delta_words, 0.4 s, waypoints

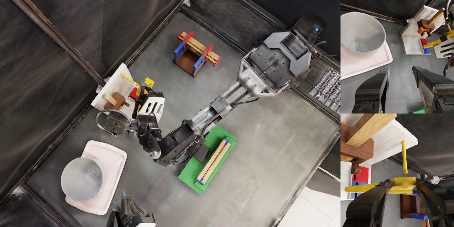R -84 610 176, -30 47 83, 37 -74 56, 37. L -126 567 -115, -38 56 73, 61 -44 65, 36. Camera 766, 0 98 18, 100 0 0

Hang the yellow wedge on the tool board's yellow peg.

R left 3 up 8 near 2 tipnear 1 tipleft 2 close 37 L right 0 tipaway 0 open 1
